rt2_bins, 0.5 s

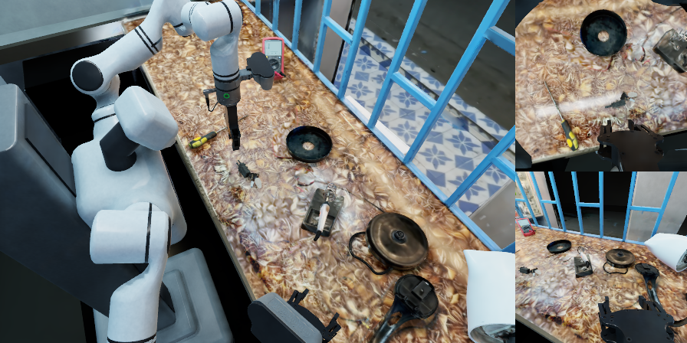R 238 -418 138, 74 30 -60, 39 -92 2, 62. L 269 48 130, 0 -1 -100, -17 -99 0, 40. Camera 72 -502 754, 27 54 -80, 90 -44 0

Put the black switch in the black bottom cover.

0 128 128 128 128 128 128 0 111 114 121 128 128 128 93
